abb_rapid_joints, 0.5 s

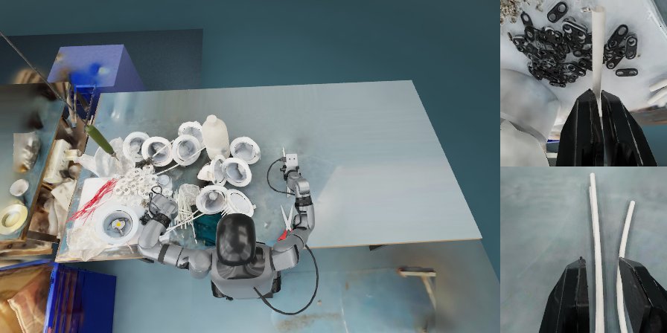R joints -53 -38 1 14 53 68 -17, 429 -219 50, 75 2 -66, 2 -100 0, 23. L joints 96 120 93 -10 1 83 -77, 195 370 53, -11 37 -92, -58 -78 -24, 4. Camera -129 -23 1151, 46 -2 -89, -4 -100 0
T_ROB_R: MoveAbsJ [-52.7,-38.2,1.0,14.2,52.9,68.2,-17.2], vmax, fine, tool0;
T_ROB_R: g_MoveTo 23.5;
T_ROB_L: MoveAbsJ [95.9,120.3,93.1,-9.8,0.6,82.8,-77.0], vmax, fine, tool0;
T_ROB_L: g_MoveTo 4.1;

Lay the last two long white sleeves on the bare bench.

T_ROB_R: MoveAbsJ [-52.7,-38.5,0.4,14.1,53.6,69.0,-17.6], vmax, fine, tool0;
T_ROB_R: g_MoveTo 24.3;
T_ROB_L: MoveAbsJ [95.8,120.5,92.0,-10.2,2.5,83.7,-78.2], vmax, fine, tool0;
T_ROB_L: g_MoveTo 0.0;
